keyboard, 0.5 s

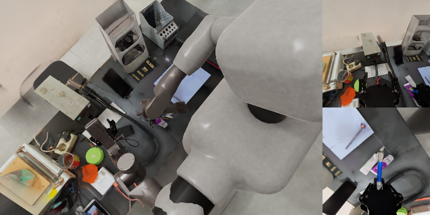R -54 1037 291, -9 98 16, 15 18 -97, 15. L -238 881 200, -53 56 64, 76 -2 65, 70. Camera 1112, 0 95 31, 100 0 0

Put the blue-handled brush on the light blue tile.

R> d33 r11 w28 i3 e41 l7 x15
